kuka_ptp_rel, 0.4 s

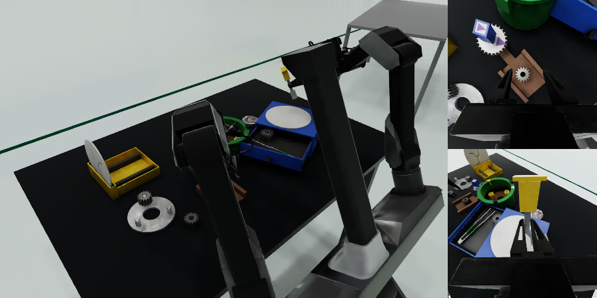R joints -20 78 -59 -11 60 -26, 418 -294 213, 64 65 -42, 71 -70 0, 10. L joints -38 85 -50 -3 5 16, 332 123 95, 42 -43 -80, -69 -72 2, 58. Camera -218 593 694, 61 -53 -59, -66 -75 0

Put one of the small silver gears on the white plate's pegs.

R: GRIP(0.0)
L: PTP_REL {A1 1.15, A2 0.98, A3 2.69, A4 -3.76, A5 -0.96, A6 0.57}
L: GRIP(56.8)
